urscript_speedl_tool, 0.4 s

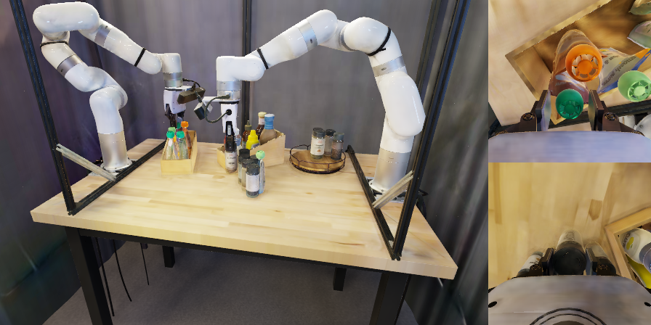R -47 347 976, 2 100 0, 0 0 100, 43. L -302 348 1262, 0 100 1, -40 1 -92, 43. Camera 502, 0 39 92, 100 0 0

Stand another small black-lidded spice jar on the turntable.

speedl(in_tool([-0.004, 0.004, -0.194, 0.00, 0.00, 0.00]), a=5) # right
rq_move(255) # right
speedl(in_tool([0.004, -0.003, -0.005, 0.00, 0.00, 0.00]), a=5) # left
rq_move(131) # left
